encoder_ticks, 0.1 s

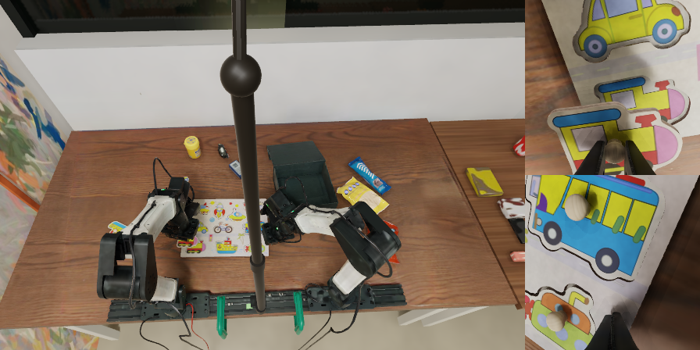R joints 37 89 36 -17 -16 24, 206 -37 20, 10 42 -90, 29 -88 -37, 0. L joints -5 80 45 -56 0 10, 205 231 63, -1 0 -100, -27 -96 0, 12. Camera -199 1 997, 56 -3 -82, -5 -100 0
2469,3056,2458,1850,1864,2318,0,1993,2957,2564,1407,2050,2164,12

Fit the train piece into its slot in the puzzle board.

2469,3057,2445,1845,1871,2314,0,1949,2971,2557,1428,2051,2097,0
